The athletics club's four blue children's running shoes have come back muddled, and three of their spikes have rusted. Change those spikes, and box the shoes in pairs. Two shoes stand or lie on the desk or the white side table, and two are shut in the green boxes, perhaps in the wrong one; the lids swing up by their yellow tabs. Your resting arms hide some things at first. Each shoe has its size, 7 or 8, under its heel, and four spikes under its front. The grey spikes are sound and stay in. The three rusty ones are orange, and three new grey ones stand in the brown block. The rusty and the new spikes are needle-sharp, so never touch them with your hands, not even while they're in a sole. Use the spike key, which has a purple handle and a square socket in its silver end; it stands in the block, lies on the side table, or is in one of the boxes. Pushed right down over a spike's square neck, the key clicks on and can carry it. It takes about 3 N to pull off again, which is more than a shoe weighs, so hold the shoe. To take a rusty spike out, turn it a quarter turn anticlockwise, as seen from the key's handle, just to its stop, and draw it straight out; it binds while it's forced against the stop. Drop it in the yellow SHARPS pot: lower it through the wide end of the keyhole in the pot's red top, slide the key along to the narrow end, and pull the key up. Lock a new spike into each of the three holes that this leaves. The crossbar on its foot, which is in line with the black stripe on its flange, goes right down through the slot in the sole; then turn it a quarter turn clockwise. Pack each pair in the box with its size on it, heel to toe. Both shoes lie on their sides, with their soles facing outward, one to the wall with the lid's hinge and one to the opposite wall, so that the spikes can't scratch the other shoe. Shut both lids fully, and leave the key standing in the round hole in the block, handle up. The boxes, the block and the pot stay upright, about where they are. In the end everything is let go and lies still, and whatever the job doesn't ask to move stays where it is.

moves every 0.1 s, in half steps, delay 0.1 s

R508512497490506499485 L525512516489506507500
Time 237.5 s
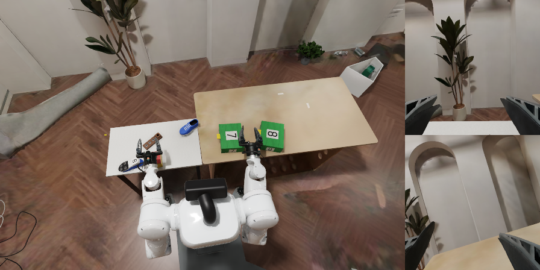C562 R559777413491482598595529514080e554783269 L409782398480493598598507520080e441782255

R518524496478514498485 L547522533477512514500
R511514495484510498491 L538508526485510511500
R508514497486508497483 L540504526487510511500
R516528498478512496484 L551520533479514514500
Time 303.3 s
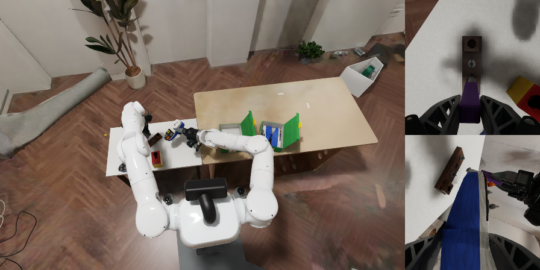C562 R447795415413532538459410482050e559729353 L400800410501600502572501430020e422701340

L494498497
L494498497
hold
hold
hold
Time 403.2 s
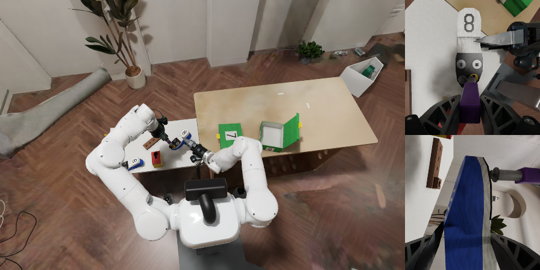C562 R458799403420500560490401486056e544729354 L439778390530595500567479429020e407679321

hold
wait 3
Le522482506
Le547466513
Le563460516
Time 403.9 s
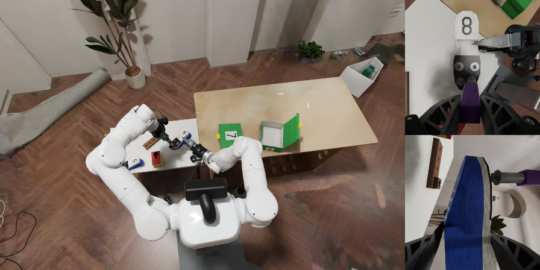C562 R458799403420500560490401486056e544729354 L440778390531595500567478429020e410676321

Le569462519
L496498502e574466519
L494496503
L493496505
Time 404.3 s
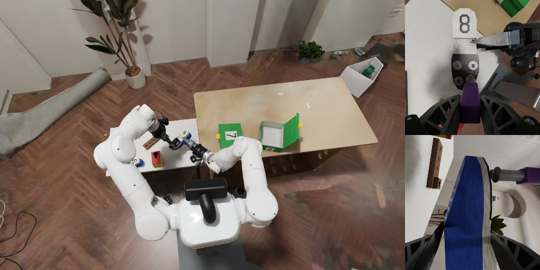C562 R458799403420500560490401486056e544729354 L440779389530595499566478428020e418671324

L497496506
L499496506
L500496502
L500498504
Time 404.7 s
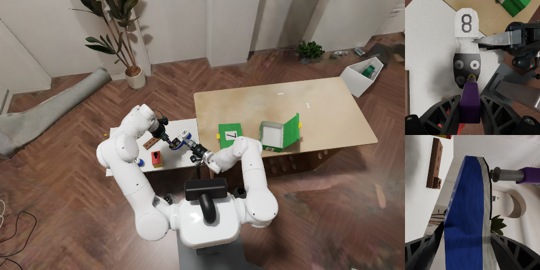C562 R458799403420500560490401486056e544729354 L440778390530595500567479429020e421670324

hold
hold
hold
hold
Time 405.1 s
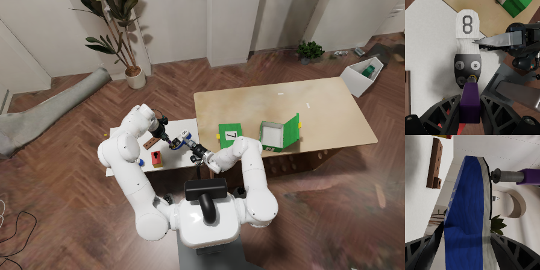C562 R458799403420500560490401486056e544729354 L440778390530595500567479429020e422670324

hold
L504506498
L506510497498500498490
L507510495
L506512497
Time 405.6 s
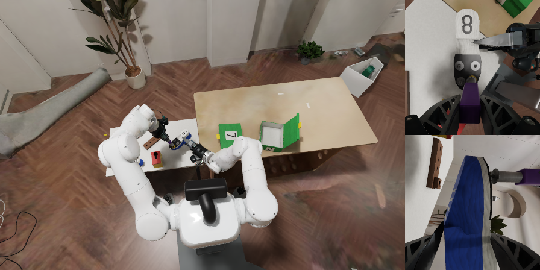C562 R458799403420500560490401486056e544729354 L440779390531595499567478429020e422670325

L506514501
L504510498
L504510498
L506514499
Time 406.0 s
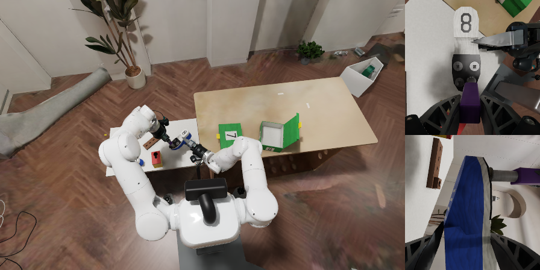C562 R458799403420500560490401486056e544729354 L441781390531595500567478429020e422671325

L506512499
L504506498
hold
hold
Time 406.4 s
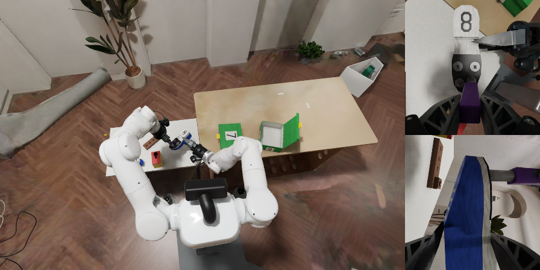C562 R458800403420500561490401486056e544729354 L441782390531595499567478429020e422671326

hold
L502502498504516500490
L500500500510532501490
L500500500510536499490
L500500500510536499490
L502500500510536499490
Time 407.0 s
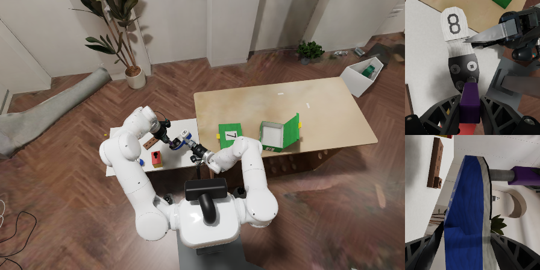C562 R458800403420500561490401486056e544729354 L441782390531595499547484413020e422672326

L502500500510536499490
L500500500510536499490
L500500502512536497490
L500500502512536497490
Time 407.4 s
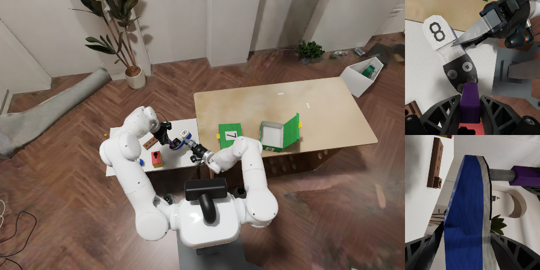C562 R458800403420500561490401486056e544729354 L441782390531595498522491403020e422672326

L502500502510536499490
L502500502510538499490
L502500500510538499490
L502500500512536499490
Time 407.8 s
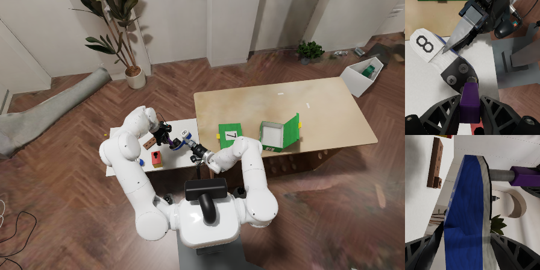C562 R458800403420500561490401486056e544729354 L442782390531595497494499400020e421673327

L500500502512536499490
L500500502512536499490
L500500502510536499490
L502500502510536499490
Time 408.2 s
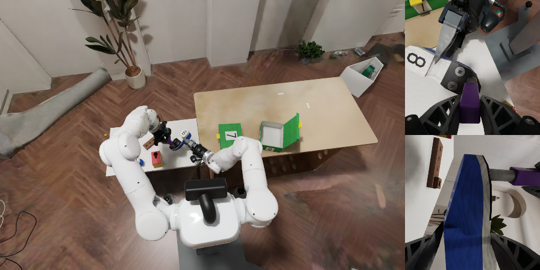C562 R458799403420500561490401486056e544729354 L442782390531595496467507406020e421673327

L502500502512536499490
L502500502512536499490
L502500502512536499490
L502500502510536497490
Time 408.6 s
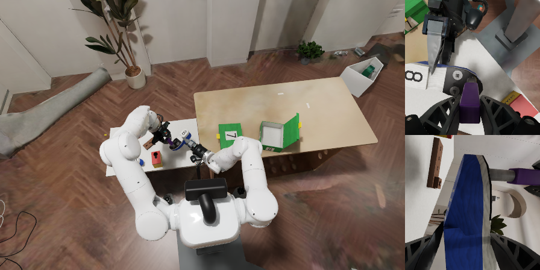C562 R458800403420500561490401486056e544729354 L442782391530595496443514419020e421673327

L502500502510536497490
L502500502512536499490
L502500500512536499490
L500496500504510498490e473510491
